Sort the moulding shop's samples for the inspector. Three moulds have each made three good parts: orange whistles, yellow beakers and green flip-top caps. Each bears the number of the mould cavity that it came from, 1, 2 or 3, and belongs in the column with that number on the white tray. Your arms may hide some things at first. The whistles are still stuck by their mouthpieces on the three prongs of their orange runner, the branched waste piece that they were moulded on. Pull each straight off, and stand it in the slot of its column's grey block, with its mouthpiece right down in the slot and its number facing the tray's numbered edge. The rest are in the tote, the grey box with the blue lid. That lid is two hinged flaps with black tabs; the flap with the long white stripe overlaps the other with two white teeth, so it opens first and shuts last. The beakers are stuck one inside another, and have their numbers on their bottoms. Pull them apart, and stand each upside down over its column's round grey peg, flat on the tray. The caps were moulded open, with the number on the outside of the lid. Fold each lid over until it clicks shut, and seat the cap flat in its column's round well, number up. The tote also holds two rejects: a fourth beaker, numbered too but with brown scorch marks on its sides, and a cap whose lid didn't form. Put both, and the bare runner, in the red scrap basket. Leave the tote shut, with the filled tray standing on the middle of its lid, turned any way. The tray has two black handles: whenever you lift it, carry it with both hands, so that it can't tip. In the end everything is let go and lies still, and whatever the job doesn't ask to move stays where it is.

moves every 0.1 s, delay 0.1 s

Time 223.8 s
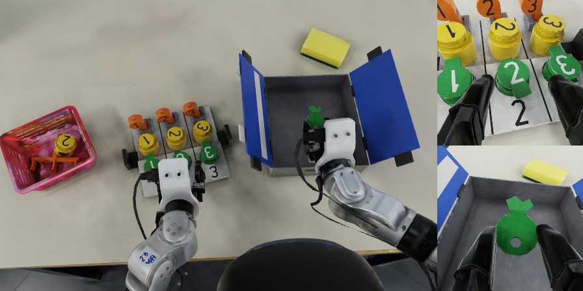C566 R547647329488533594599498513036e588620257 L482655312500547588600493504045e468648236

R483492475509486498490 L504487495497512493495
R483493470510485498490 L505487493496515492495
R480494463511481496490 L505485492495518491495
R476492462512480497490 L505485491494519491500
R475494463512480497490e505502482 L505486491494520492500
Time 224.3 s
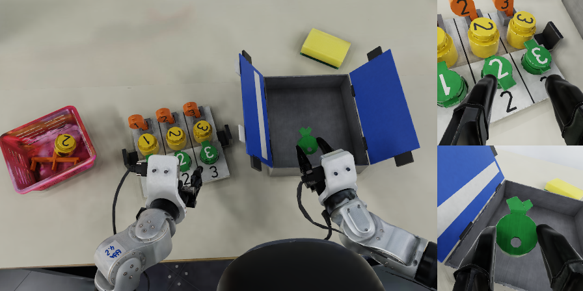C566 R541645316468521593593490534036e593618250 L484651309525552582597482482039e461645238

R474496464512480497490 L504486491493520492500e471478510
R474496468513480496490 L503486492493519493494e470474510
R473496470513479496490 L504485493493519492494
R473504472511480496490 L505486494492519492500
R473507474510480496490 L503489494491519495500
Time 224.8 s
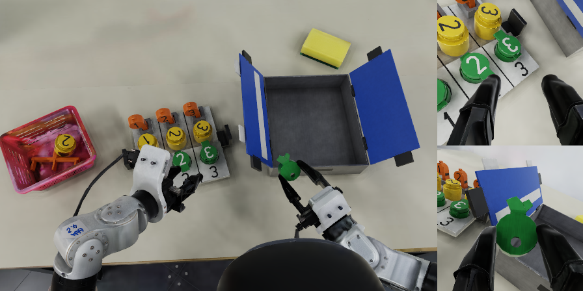C566 R531643303442506581579477557036e594620246 L487647306553557563585470456033e450635243

R471509478510480496490 L502491494490518496500e482467515
R470510482510480495490 L502492495489517497500e484465515
R467511488510480495490 L504492495488516496500
R467513491510481495490 L507491494488516494500
R469515494509482495490 L504494494489514495500
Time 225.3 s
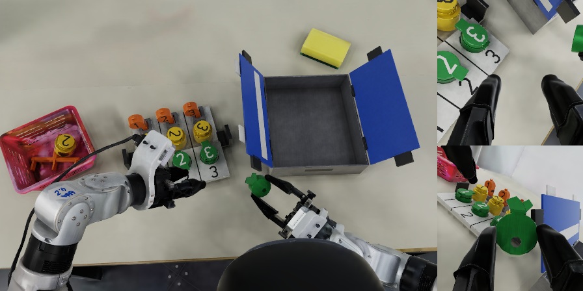C566 R517645296421497561557461572036e590626249 L490645303571561534566456439033e444623249

R474515495507485495490 L502495495490511495500
R479513496505487496490 L501495496492509495500e499483508
R488509495502492498490 L499494500497504497500e497486504
R496506496500497499490e496507497 L502492500496506496500
R500504495e499505494 L508490497494510493500
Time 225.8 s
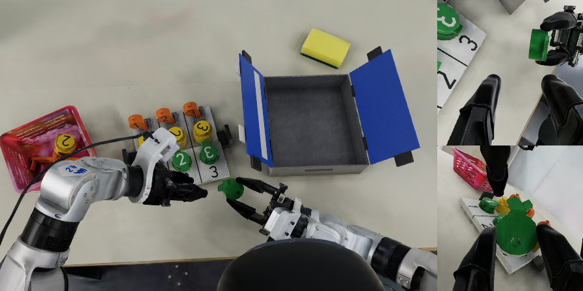C566 R507649295410496544540451577036e583631255 L493645298580560510551442437033e444616255

R500502497 L504491501496507495500
R500501497 L503496502498504497500
R500502497 L504495503500502497500
R500501498 L506495505501501497500
L506495505501501497500
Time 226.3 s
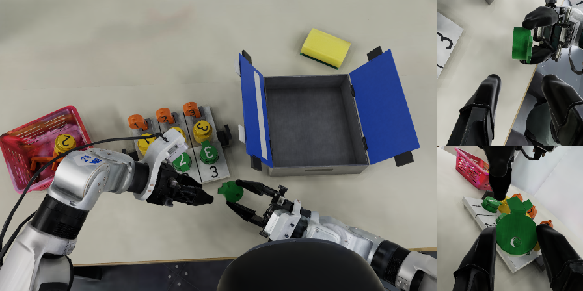C566 R507649295410496544540451577036e583632254 L496646296582557498543435437033e445615258

L507494505502501497500
L506493506502501497500
L503492507503500497500
L500492508503499498500
L500491508503498498500
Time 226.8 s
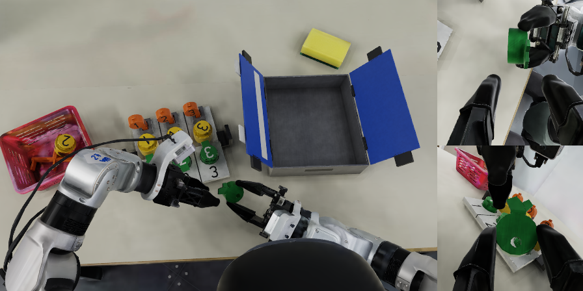C566 R507649295410496544540452578036e583632253 L499647296583555494539433437033e447616259

L499491507503498499500
L500491507503498498500
L500491506503498498500
L500494505
L500496503
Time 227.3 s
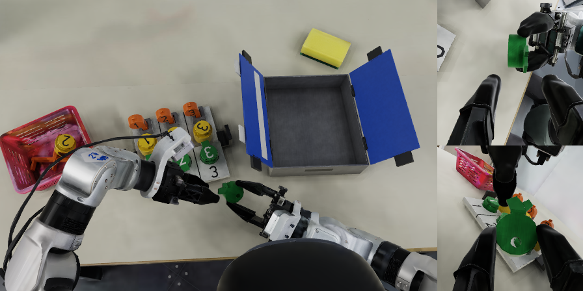C566 R507649295410496544540452578036e583632253 L498646297584554496540434436033e447616259

L500498501
hold
hold
hold
hold
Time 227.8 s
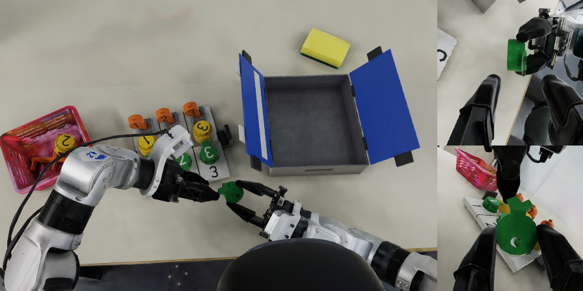C566 R507649295410496544540452578036e583632253 L498645298584554497540434436033e447616259

L503504501499502499500
L506506503499503498500
L510511503499503499500
L512512500
L509509499
L508508499
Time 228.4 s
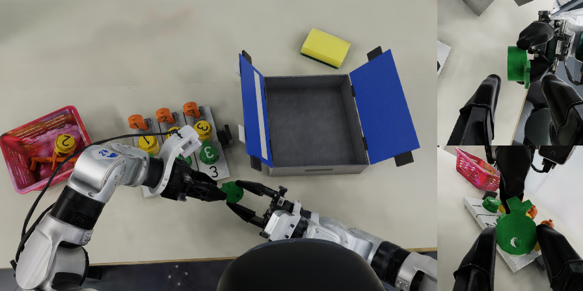C566 R507649295410496544540452578036e583632253 L503647298585552494536433435033e449618261

L508507498
L509506498
L508505498
L508506498
L508506498
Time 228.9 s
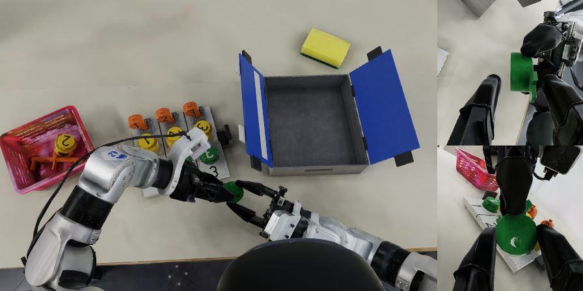C566 R507649295410496544540452578036e583632253 L506650298585553495537434435033e451620262

L507505498
L505503498
L502502498
L501501498499500499468
L501501498499500499468
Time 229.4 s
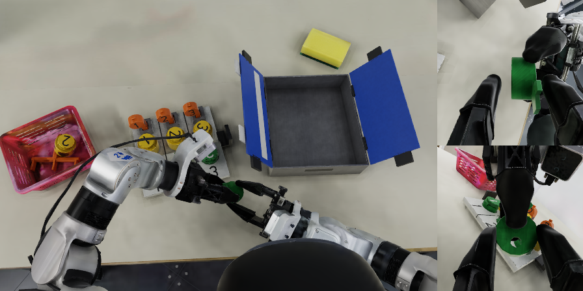C566 R507649295410496544540452578036e583632253 L507651298585553495537434435026e451621262

L501501498499500499482
L501501499500500500484
L502500499500501500484
L501500499500501500484
hold
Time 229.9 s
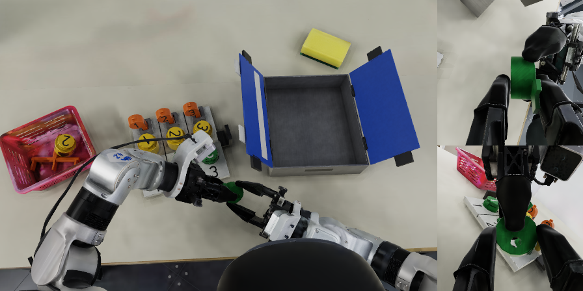C566 R507649295410496544540452578036e583632253 L507651298585552495537433435018e451621262

hold
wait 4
R500500500500499500514
R500500500500499500513
R500500500500500500510
hold
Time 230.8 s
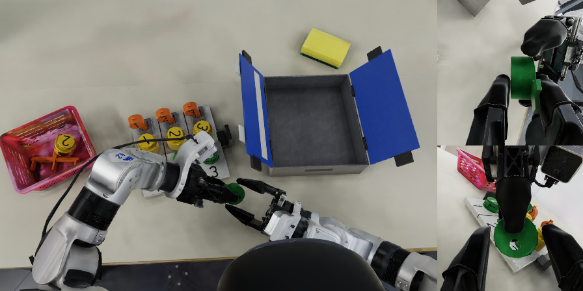C566 R507649294410496543540451578047e583632253 L508651298585552493536433435018e452621262

hold
hold
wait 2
R510501495
R521502490
R527500490499503502492 L486498505501495503490
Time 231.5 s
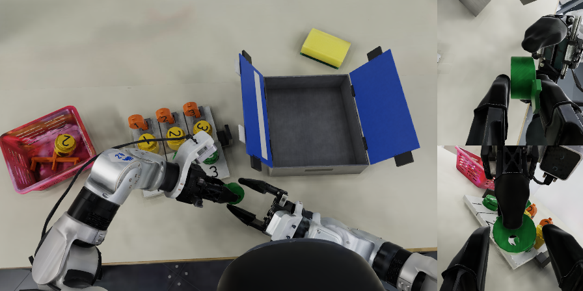C566 R509650294410496544540451578047e584632252 L508651298585552494536433435018e451621262

R527498494497506504492 L471495508502490506490
R525498497496507504495 L465494509502488507490
R527497501495510505487 L466493508501488507490
R530497503494513506487 L465493509501488508490
R529497504494513506493 L465494509501488508490
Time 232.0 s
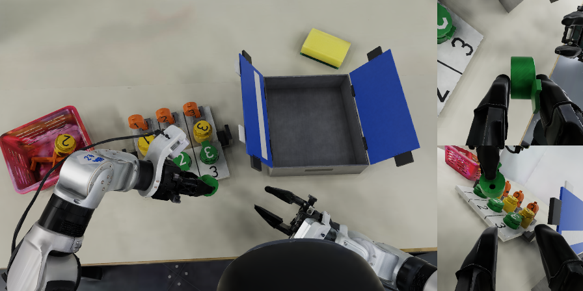C566 R521650293416496554550457575031e589628247 L494649301579561508553440440018e446617258

R530497504494513506486 L464496509502488508490
R531497505494514506487 L463496509502487508490
R530498504494513505493 L464496509502487507490e490483488
R531498504493513506491 L463496510501487507490e491483489
R532499504493514506491 L462498511501486508490
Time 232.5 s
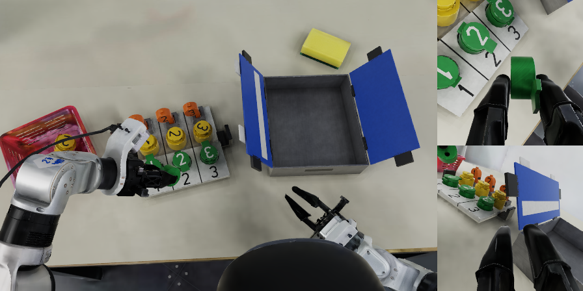C566 R534649295429495570567467566012e593624242 L476646304566571524571451450018e441611253

R531499504493513505500e505493486 L465499510501487507490
R531499503493513505496e504492487 L462499510502487508490
R533498504494514505500 L459498511502486509490
R531498504494513505500 L459499511502486509490
R532499504494514505500 L459499511502486509490
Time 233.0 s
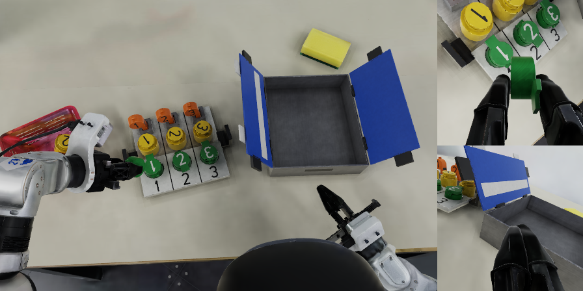C566 R548648298447499585583480552000e595620237 L459644308550578538586462465018e439606249

R533500503493514505500 L457499511503485510490
R531500503493513505500 L459500511503486510490
R532500503493514505500 L458500511502486510490
R534500503493515505500 L455500511502485510490
R532501502493514505500 L457501509501486510490
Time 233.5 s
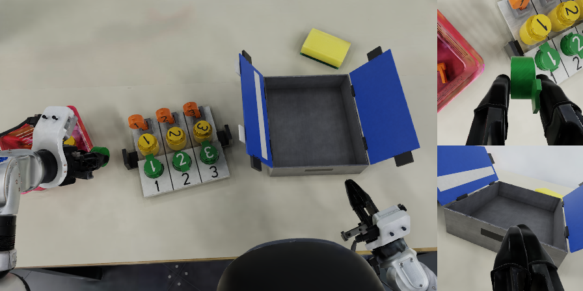C566 R560647300463504593592490537000e597615235 L444642312533581548594474479018e439604249

R533500502493514505500 L456503507501486510490
R534501502493514505500 L455503509502485511490
R532501502493513504500 L458504507501486510490
R532501502493513504500 L458504507501486510490
R531501501494513504500 L459505506501487510490
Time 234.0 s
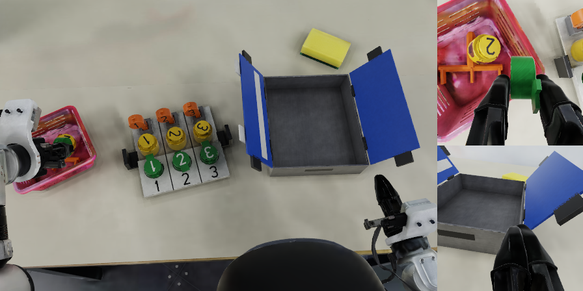C566 R573647303482511598598499518000e598610235 L427641315512582555599487498018e440603251

R529502500494512504500 L462506505500488509490
R522502500495509502500 L470505502500491507490
R520501500496507501500 L476507500499493506490
R518501500496507501500 L481510499499494505490
R518502499496506501500 L485510499499495505490
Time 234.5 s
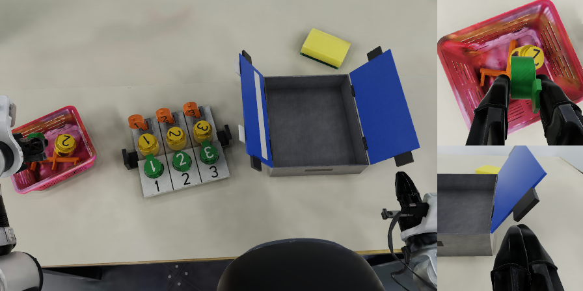C566 R583646304496517598600506503000e598606236 L416642317497582558599495511018e441603255

R515501499497505501500 L487508499499496504490
R514502499497505500500 L489507498499497503490
R512501499497504500500 L489507499499497503490
R512501499497504500500 L490507499499498503490
R512502498497504500500 L489508498498498503490
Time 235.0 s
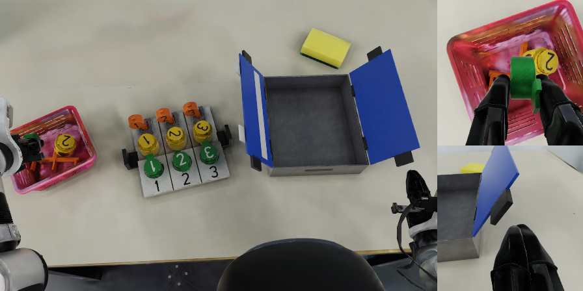C566 R588646305503521598599509495000e598604236 L413644317493581558599498516018e442604256

R510502498497503499500 L491505498498498503490
R507502498 L493504497498499503490
R504502498 L495504497498499503490
R504503498 L496503497
R503502498 L496504496
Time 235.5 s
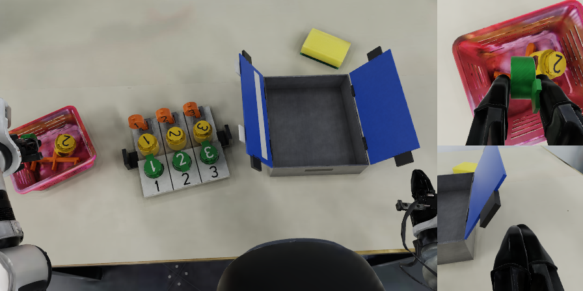C566 R590646305506522597599510491000e598603237 L411645318490581558598500517018e443605257

R504502498 L497504496
R503502498 L497503497
R502501499 L497501498
L498501499
hold
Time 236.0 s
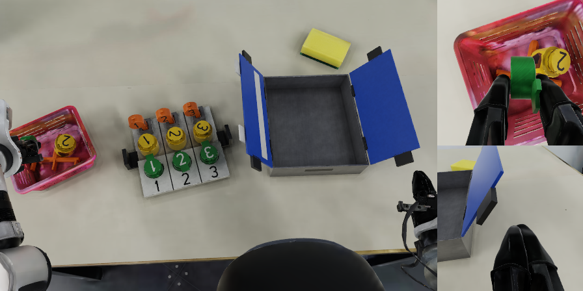C566 R590647305506523597599509491000e598603237 L410646317489582557598501517018e443605257

hold
hold
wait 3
R498499510 L500509500
R496498521 L500519500
R493496520 L501525500
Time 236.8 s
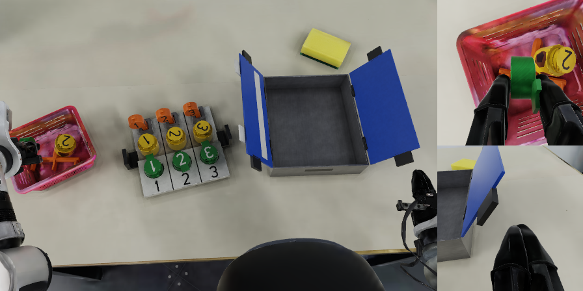C566 R590646307506523597599508492000e598602237 L410648316488582556598503518018e443606257

R492495512 L502524502
R483488505 L501520502
R474479503 L501517502
R463479502 L500509501
R457482503503497501500 L500504500
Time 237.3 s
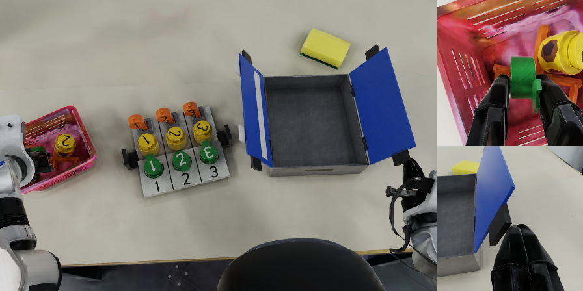C566 R585643310509526596599507489000e598602239 L410658317488582556598502517018e443610257

R455491503503497501500 L500501499501500499518
R456498501502498500500 L500501499501500499518
R459508500 L501500500501500499514
R462514500502498498500
R472519500501498498500 L501486497
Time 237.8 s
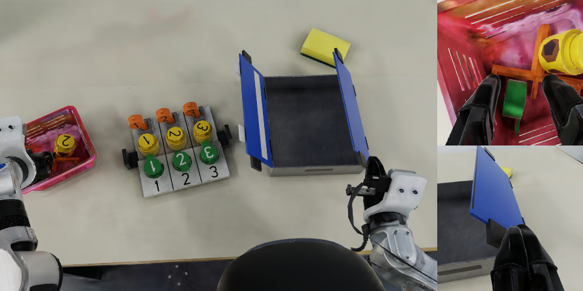C566 R567643310507524597599510490000e597610240 L410658317489582557598502517034e443611256

R481517500501498498500 L501475494
R488514500 L503472493
R491506501 L505484496
R493502501 L504487497
R494501501 L503486498
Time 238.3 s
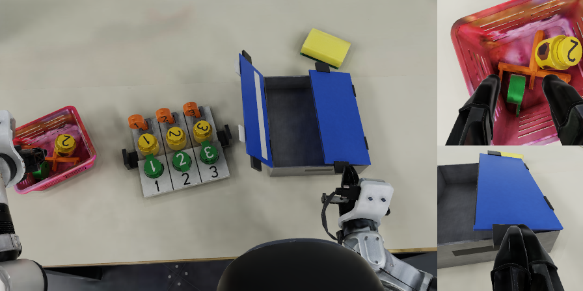C566 R561651309507525597599508491000e594621241 L410650315488582557598502518034e441607253

R493502501 L502484498
R494501501 L503487498
R494499502 L502489498
R494498502 L502490498
R494498502 L502490499
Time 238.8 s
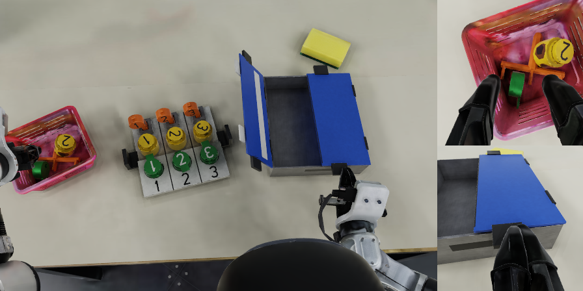C566 R561653309507525596599507491000e593623241 L410644314487582556598503518034e440604252

R494498501 L502491499
R494499501 L502492499
R494498501 L501495499
R494498501 L501498499
R494499500
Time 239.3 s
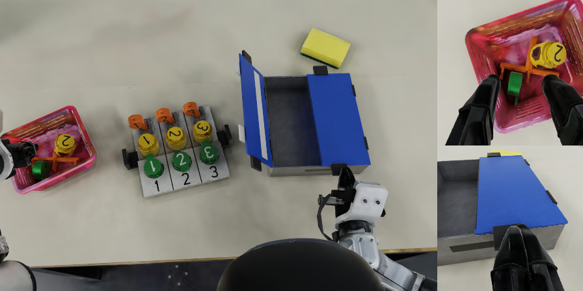C566 R560654309507524597599508490000e593624241 L410641313488581557598502518034e440603252

R494499500
R494498500
R496499500
R497499500
R498499500
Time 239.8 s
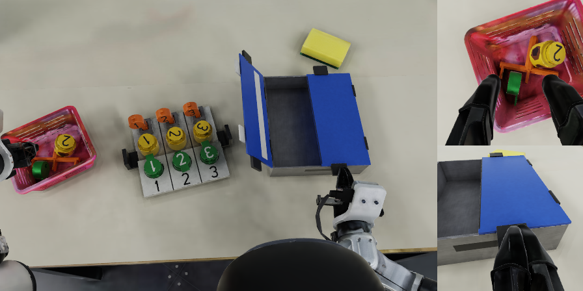C566 R560654309507524597599508491000e593624241 L411641313488581557598502518034e440603252

hold
hold
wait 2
R500494495
R500489489
R492491481500498499500
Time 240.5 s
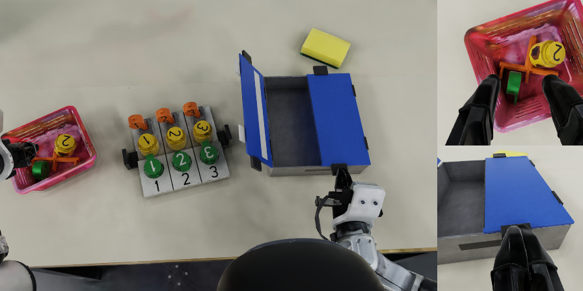C566 R559653308505524597599508493000e593624240 L411641313488582557598502518034e440603252

R484494478500497499500
R472498483500493500500
R464501490499490501500
R462504495499489501500
R461503497500489502500
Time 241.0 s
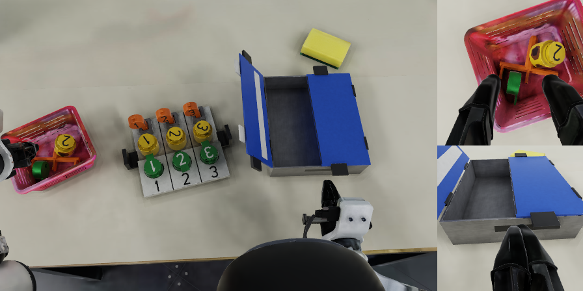C566 R547651301494524597600509504000e592626240 L411641313488582557598502518034e440603252

R460504498501489503500
R460503499501489503500
R461501499501491502500
R461497499501491502500e482519507
R463496499501492502500
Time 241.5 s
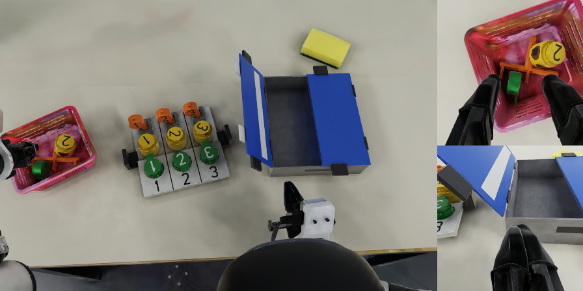C566 R528651300478521595597515519000e584635244 L411641313488582557598502518034e440603252

R464492500500494500500
R463487501500495499500
R464489498499495499500
R479497508497497499500
R492501519
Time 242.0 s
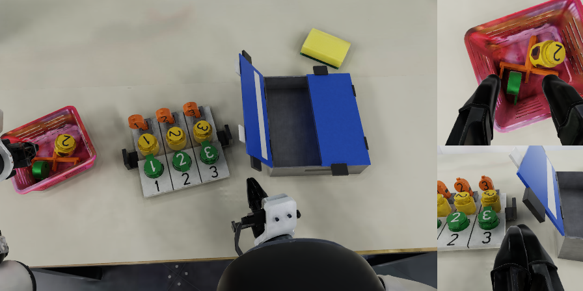C566 R512645301468519593594515529000e576640250 L411641313488582557598502518034e440603252

R503501520
R506497514
R515489507
R523482504
R531479502
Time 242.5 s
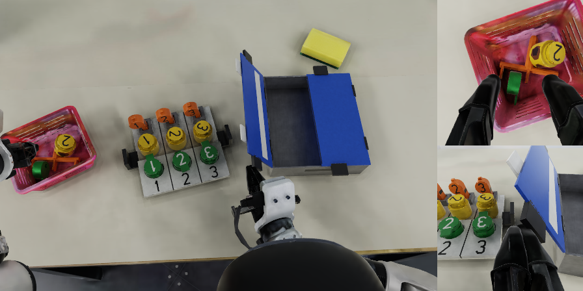C566 R515644306469522592595513529000e577638252 L411641313488582557598502518034e440603252

R535482502500501503500
R537491501500501504500e527479477
R537496502500501504500
R535505503501501503500
R534511504502501503500
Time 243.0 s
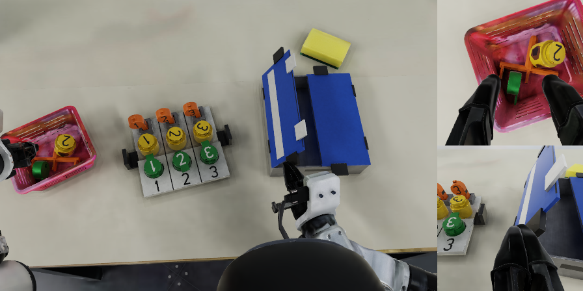C566 R533642307469523592595514528000e590628245 L411641313488582557598502518034e440603252

R528518504502501503500
R523520504503501501500
R513511504
R509511503
R506514501
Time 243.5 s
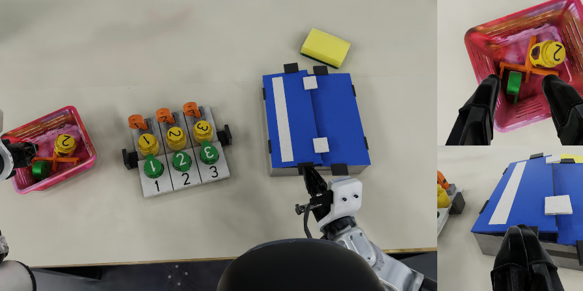C566 R541650308469522593595515528000e592626239 L411641313488582557598502518034e440603252

R505512500
R504506500
R503496496
R502492492
R502492489
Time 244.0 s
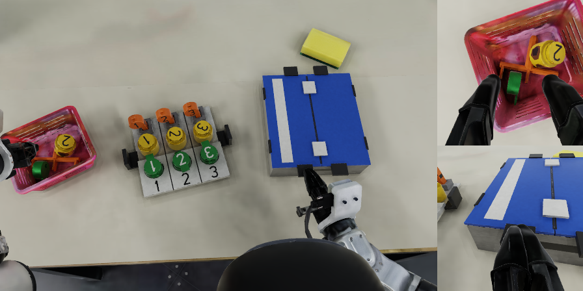C566 R542653307469522592595515528000e592627238 L411641313488582557598502518034e440603252

R501493491
R502495492
R502495493
R502496492
R502497492
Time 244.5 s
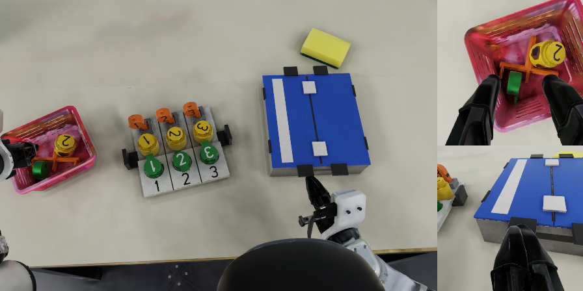C566 R542651303469522592595515528000e593625236 L411641313488582557598502518034e440603252

R502498494
R502498496
R502499498
R502499499
hold
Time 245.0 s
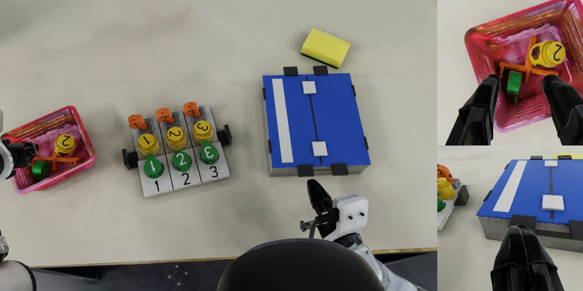C566 R542650301469521593595515528000e593624235 L411641313488582557598502518034e440603252

hold
hold
hold
hold
hold
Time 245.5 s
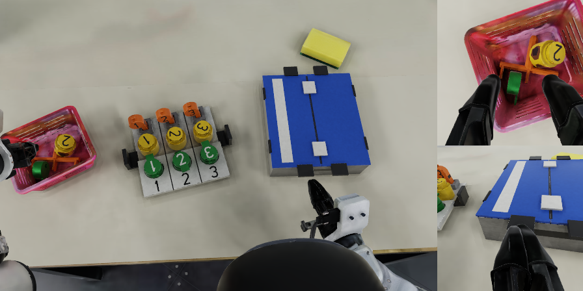C566 R543650301469521593595515528000e593624235 L411641313488582557598502518034e440603251

R490496506496500499514 L515503499504499500492
R479492512492500497510 L529505497507498500492
R471491516489500495506 L545502500512499499495
R480498508490500496500 L536489508513500498500
R481504508490500496510 L535487506513500498495
R479505513489500495510 L534491502513498499495
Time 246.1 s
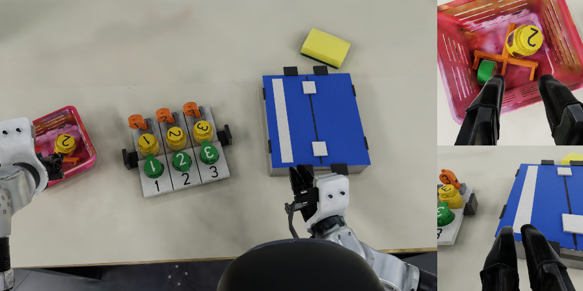C566 R534646306471530591596513526013e591626245 L422645311485577562598503520026e438611243

R472501519488499495505 L542499497512499499500
R484506512490500495500 L528492500511499499500
R485510512490500495500 L527494501511498500500
R482511517490500494500 L530501499510497500500
R474508523489500494500 L539507498511497500500
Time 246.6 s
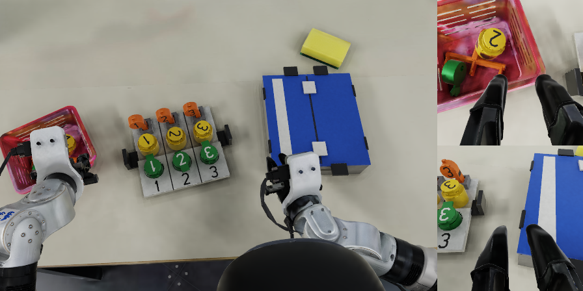C566 R524646312472542586596511525020e583629257 L435646311483568571597501523022e440621238

R485509516491501495500 L525502499508498501500e512524496
R486511516491501495500 L523509502508498501500
R484510519491500495500 L522515505507497502500
R480508521490499495500 L526517506508497501500
R487508517491500495500 L521514505507498502500
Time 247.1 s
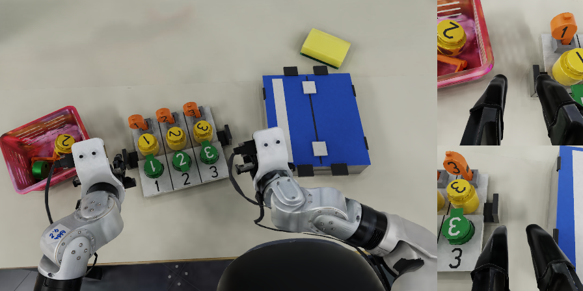C566 R515650320476555580597507525020e572629268 L449651312481558579597498526022e446633237

R488507515492501496500 L512507503505499501500
R488505514494500497500 L505504500
R489502513495500498500 L502502498
R491501511496500498500 L502502498
R490499509496499499500 L502502498
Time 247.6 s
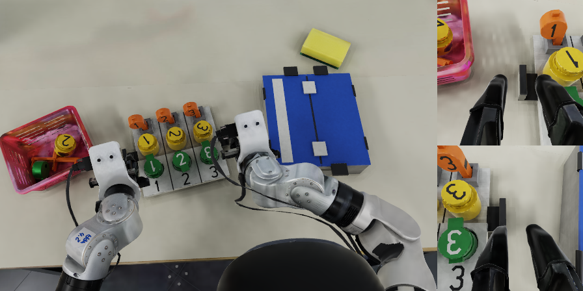C566 R510654325481565574597503523020e563627274 L452653314478554581596499527022e450637237

R491498508497499499500 L502501498
R492498508497499499500 L501501499
R491498507
R491497507498499499500e486498504
R492496505e489499503
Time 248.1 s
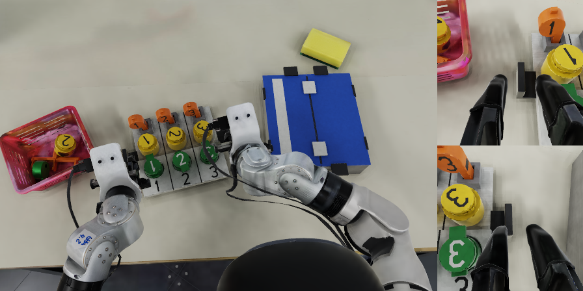C566 R507656328482570569597502523020e559625276 L452653313478554581596498527022e450637237

R496492506
R499492506
R498491505
R498491505
R497491504
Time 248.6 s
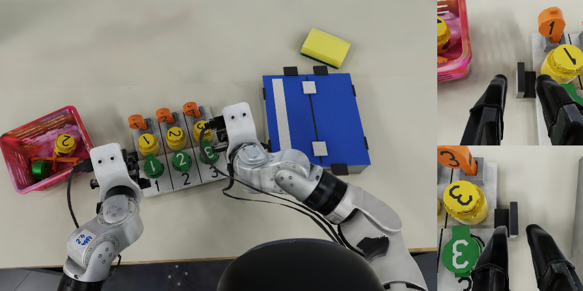C566 R507656328482571569597502523020e557625276 L452653313478554581596498527022e450637237

R497493503
R498496502
R499498501
hold
hold
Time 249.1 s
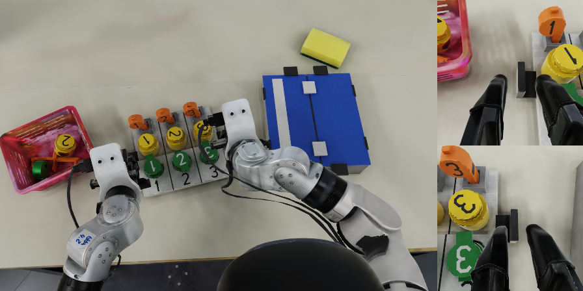C566 R506655329482570570597502524020e557625277 L452653313478554581596498527022e450637237

hold
R500503502501501501500
R501507503502501502500
R501512505502501502500 L500508504
R501516505 L500514508500501500500
R502514504 L500515508
R501513503 L500511508
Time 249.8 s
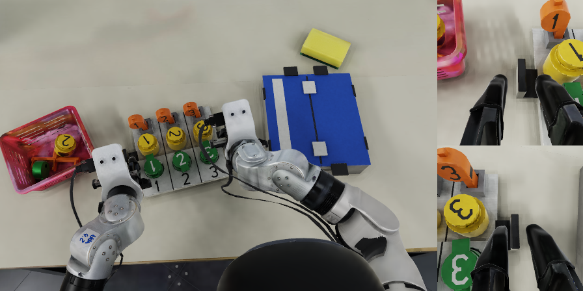C566 R506657331481567571597503523020e556626276 L452657314479555581596498527022e450637237

R501512502 L500509508
R501512502 L500507508
R501511501 L500506506
R500510500 L501504505
R500509500 L500503505
